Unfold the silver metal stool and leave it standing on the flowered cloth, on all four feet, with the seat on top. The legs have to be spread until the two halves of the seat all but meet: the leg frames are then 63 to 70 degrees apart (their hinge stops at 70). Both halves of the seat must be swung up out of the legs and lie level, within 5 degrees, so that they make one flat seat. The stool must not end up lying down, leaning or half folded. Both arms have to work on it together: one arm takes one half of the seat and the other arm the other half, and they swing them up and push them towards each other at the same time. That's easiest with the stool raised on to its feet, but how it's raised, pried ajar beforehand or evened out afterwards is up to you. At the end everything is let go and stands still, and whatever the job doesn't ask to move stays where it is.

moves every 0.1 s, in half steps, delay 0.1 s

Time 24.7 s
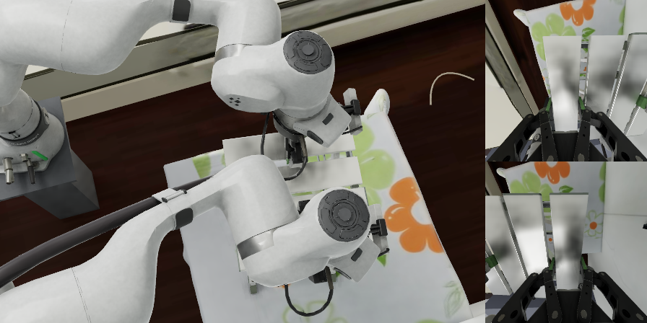C573 R530768291497600504515504401056e420693248 L526768341500600494512494401056e407702365

R498504499 L502486501510500501490
R498504499 L502490501506500500490
R498504499 L502494501
R498504499 L502496501
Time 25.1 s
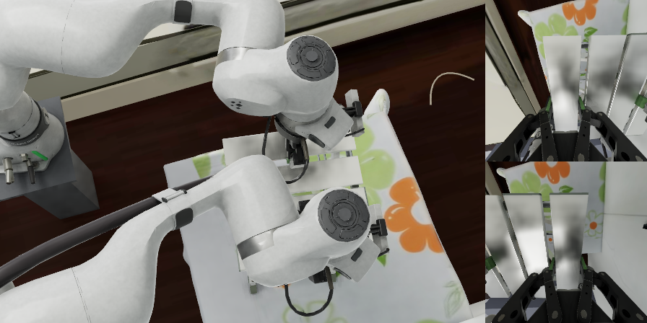C573 R530768291497600504515504401056e420693248 L526767341500600498512498401056e408703365

R498504499 L502496501
R498504499 L502496501
R498504499 L502496501
R498504499 L502496501
R498504499 L502496501
R498504499 L502496501
R498504499 L502496501
R498504499 L502496501
R498504499 L502496501
R499502497499500502514 L502500501502500501514
L499502502
R499500497502500501500 L500500500497500501500
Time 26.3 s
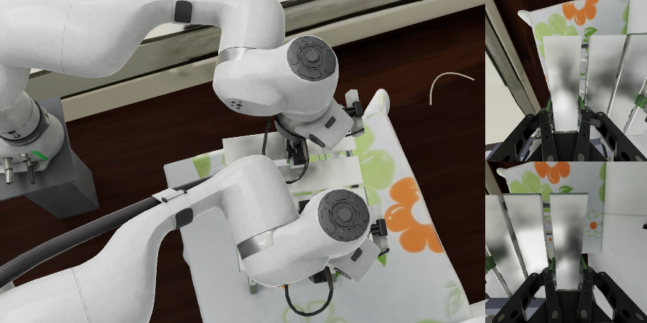C573 R530768291497600504515504401059e420693248 L526767341499600498512498401059e408703365

R498496499506500502496 L500496494492500499496
R496490505508498501488 L502490482486500497489
R496490499508496501489 L503486480484502497490
R499492485 L504480489484500497500
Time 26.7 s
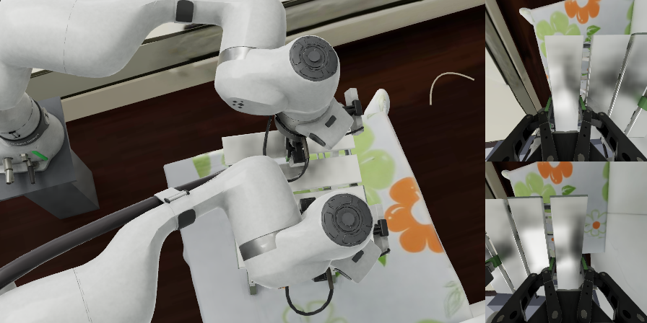C573 R530767293496600507513508401058e420693248 L525768342498600499512499401059e409703365

R498486487504496499500 L504476489484502497500
R498472487 L504462489485502495500
R498460487 L503446491487502496500
R496434486498496499500 L503420491491502495500
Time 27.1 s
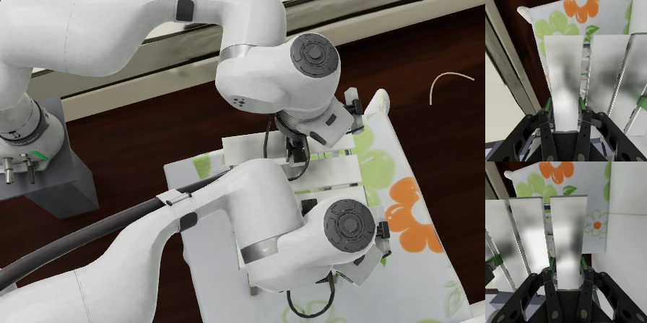C573 R531767293496599509514510401058e420693248 L525768342498600497513497401059e409703365

R494412485494496498500 L503396492495502496500
R498400476490496499500 L504384501499502496500
R500398468486498497500 L505382510501502496500
R503412459482498496532 L507396517506500496532
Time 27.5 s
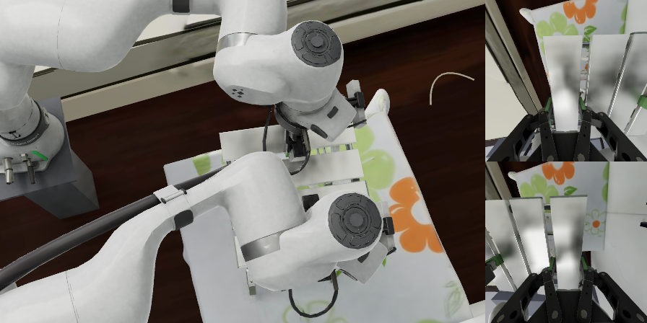C573 R530757293495599509515510402058e420693248 L524758342497600497512498401059e410704365

R507428454480500495532 L509410529510500497532
R505456455482502498529 L513434530508498494530
R503482453483502501520 L516460535506498496520
R503500454484504503510 L518480534503496497511
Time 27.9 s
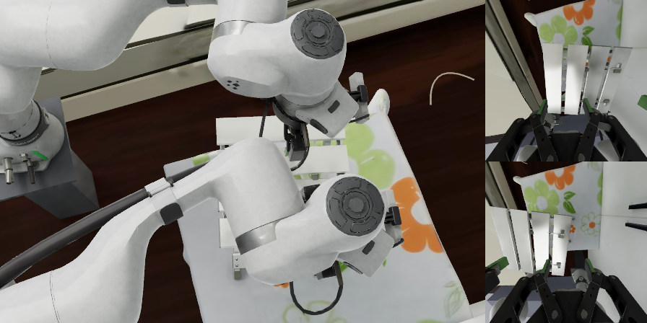C573 R531745292498600507517507402085e420693248 L523747341497600500510500401084e412705364

R501506454484504503500 L516488535
R501506454485504501500 L516490535
R498502455485504501500 L514488534
R498500461489504501500 L509486529
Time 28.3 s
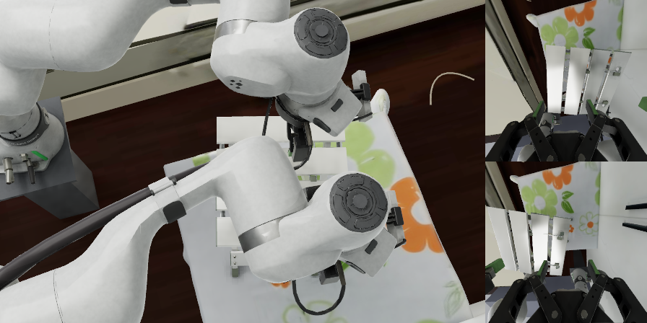C573 R531746291498600504516504401090e421693248 L524747342497600500511501401091e413706364

R498498474493502502500 L504490518
R497498484 L501494509
R497500495
hold
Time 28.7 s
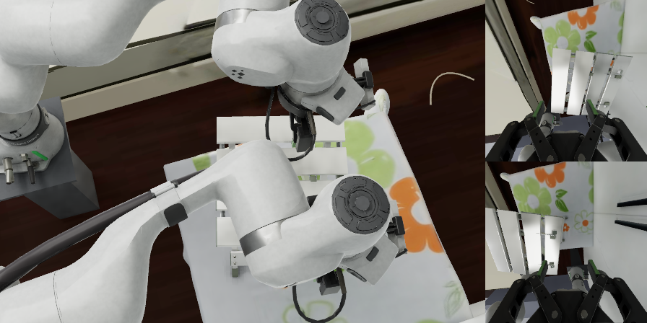C573 R531746286497600500515500401090e421693248 L525745345498600501513501401091e413706365

hold
hold
hold
hold
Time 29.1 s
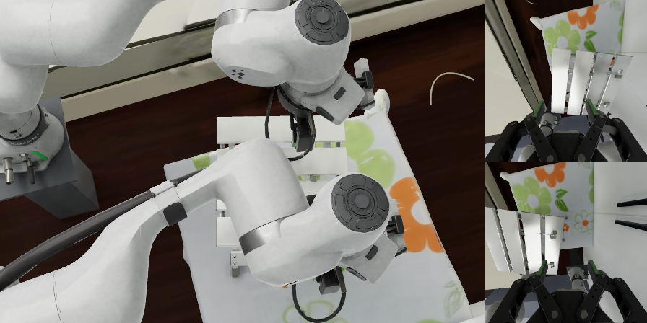C573 R531746287497600500515500401090e421693248 L525745345498600501512501401091e413706365

hold
R493506508503502499470 L496506505500502500470
R486512516503504499470 L494512511500502500470
R472524533505506497473 L489524521496506499472
R459534545508510496484 L484532528494508498482
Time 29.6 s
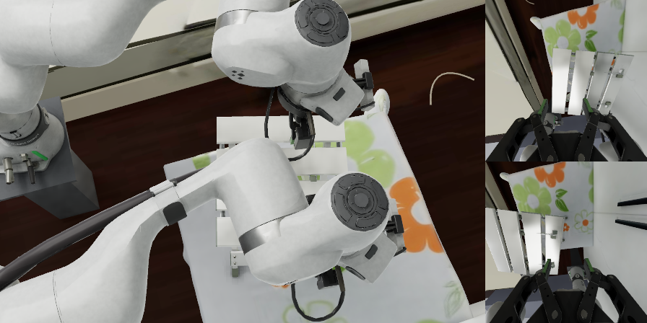C573 R530746288496600500514500401072e421693248 L525746346498600501511502401074e413706365

R452546554512514496494 L480540533491510497492
R447552556515516494500 L476544534489512496500
R452560549519520494500 L474554527485514495500
R457566540522524493500 L475562519483516494500
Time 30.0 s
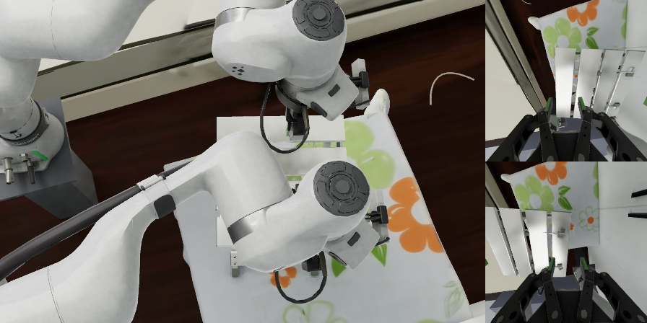C573 R526752295497600502508502400060e418693248 L525752350498600500505500400060e410704367

R465566528519518494500 L476562509485512495500
R471562518515512494500 L477560499487506496500
R477552513510508495500 L480548491489502496500
R481542513508504496500 L484540486489500496500
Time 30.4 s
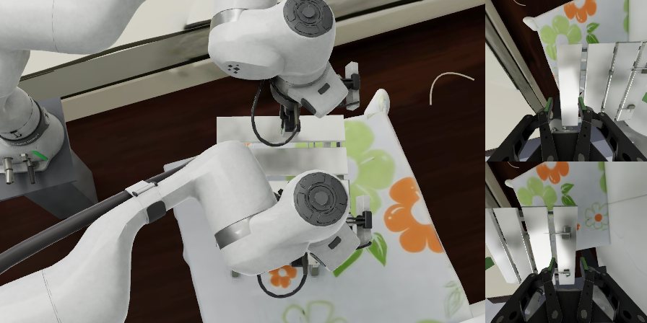C573 R523761298499600507500507400060e414692246 L524761354499600498499498400060e406701369

R483536513508504496500 L485532482491500497500
R485530512508502496500 L487528483491500497500
R487522513508502496500 L488520485491498497500
R488520511508502496500 L490518486491498497500
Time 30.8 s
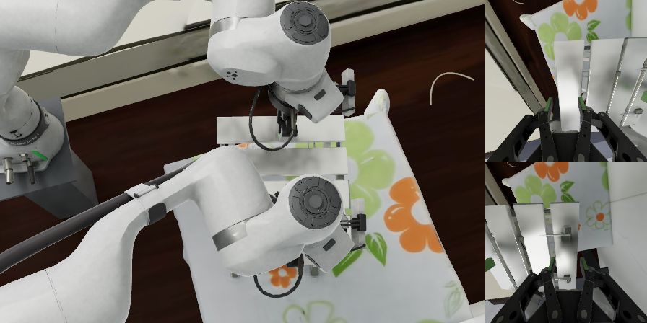C573 R522767299499600508499508400060e414692246 L523766353498600497498497400060e405700369

R488518511508502496500 L490516486491498497500
R490520511508502496500 L490516486491498497500
R490516511508502496500 L490512486491498497500
R490516511508502496500 L490512486491498497500
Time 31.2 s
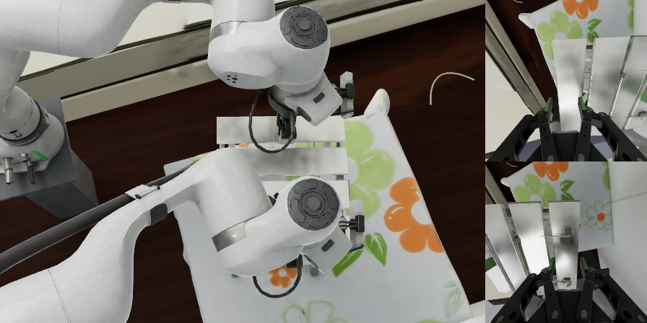C573 R522769299499600508499508400060e414692246 L523768353498600497499497400060e405700369

R490516511508502496500 L490516486491498497500
R490512511508502496500 L490516486491498497500
R490508511508502496500 L490516486491498497500
R490506511508502496500 L491514484492498497500
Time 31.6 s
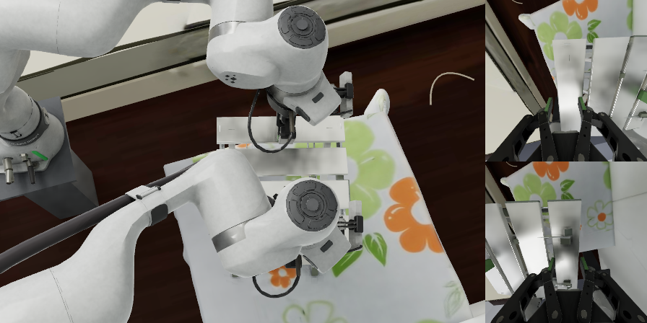C573 R522771299499600508499508400060e414692246 L523769353499600497499497400060e404700369

R489504513508502496500 L491512482492498497500
R490502509505502497460 L489510482492498499460
R492500504503502497460 L491510482492498499460
R494500504503500499460 L491510482492498499460
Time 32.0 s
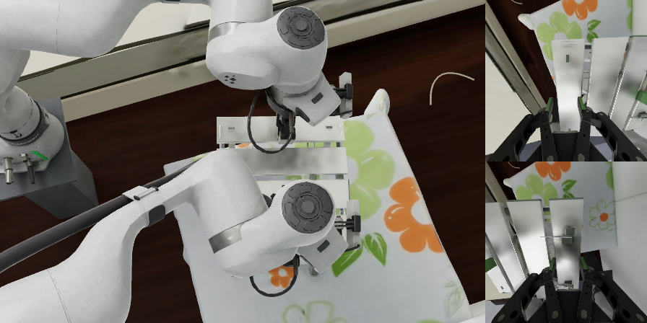C573 R522771300500600510499510401056e413692245 L523769353499600497498497400053e404700370

R494498504503500499460 L492510487492498497460
R494498504503500499460 L491510489492498497462
R494498504503500499460 L492508491492498499472
R494498504 L491506495494498500481
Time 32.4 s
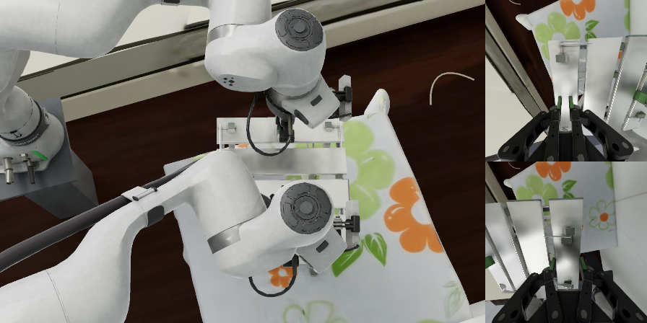C573 R522772300500599510499510401056e412692245 L522770351500600495498495400015e403700370

R497498503 L494502498498498499490
hold
hold
hold
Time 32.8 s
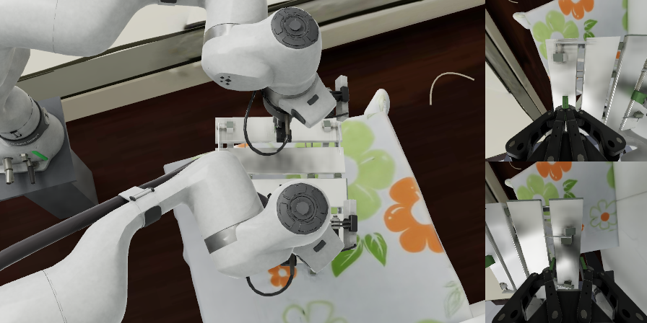C573 R521772301501599511499511401056e412692245 L521771351500600493499493400000e402699370

hold
hold
hold
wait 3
L504498501
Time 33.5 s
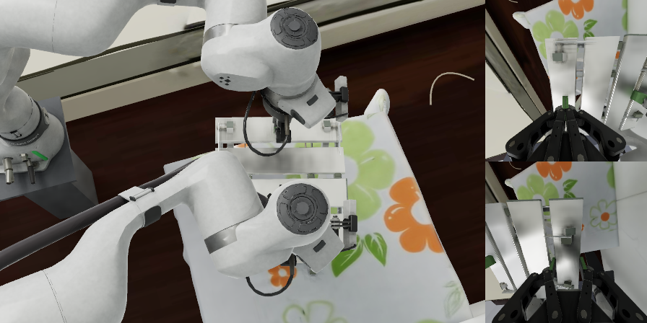C573 R521772301501599511499511401056e411692245 L521771351500600493499493400000e402699370

L503498503
L503498503
L503498503
R502496501 L503498503
L504498501
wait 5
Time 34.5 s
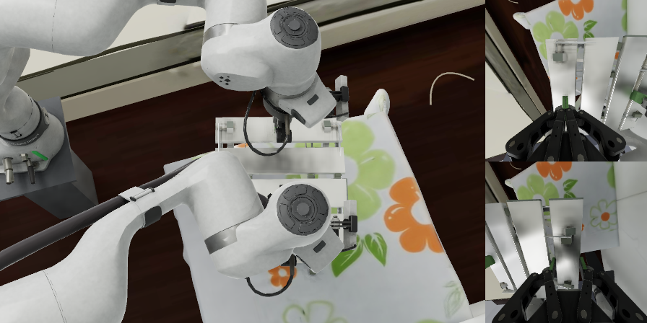C573 R521772301500599511499511401056e411692245 L521770351501600493499493400000e402699370

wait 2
L500498500497500501540
L500496500495500503540
L499496504493502502540
L496496507490502503540
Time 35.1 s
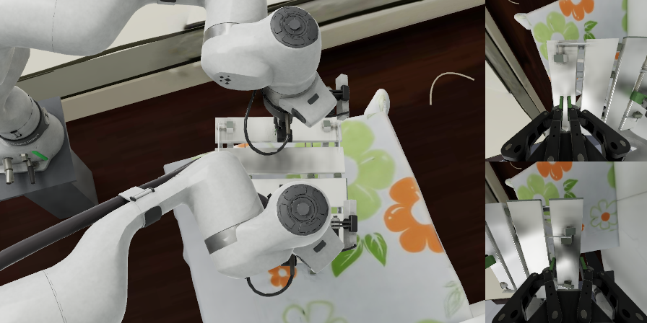C573 R521772301500599511499511401056e411692245 L522770351501600493500493400017e402699370

L494498506489502502540
L492498504486504504531
L490500499488504504522
L489502494490506503513
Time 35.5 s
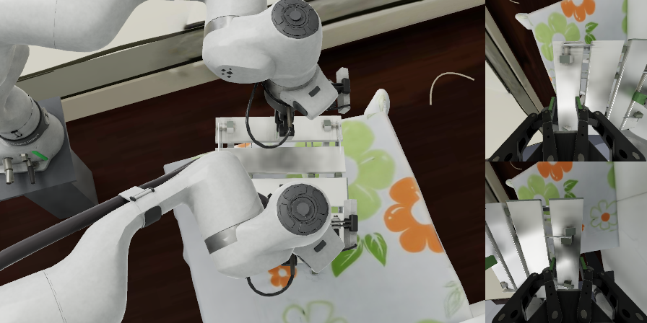C573 R521771301501599511499511401056e411692245 L522770354501600492501492400052e402699371

L489508490490506503500
L490516486490506503500
L490522486490504503500
L489526488490504503500
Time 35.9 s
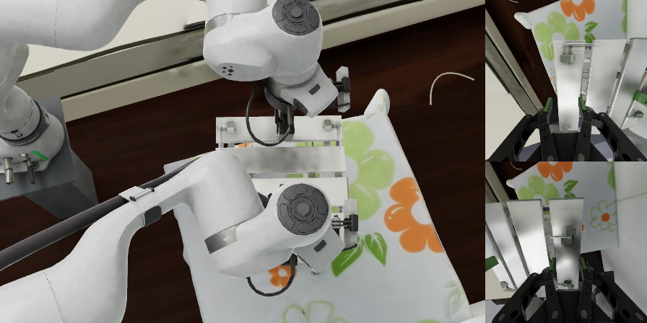C573 R521771301501599511499511401056e411692245 L522770354500600491500491400061e402699371

L491522489491504501500
L493520489492504499500
L494522487492504499500
L494522487492504499500
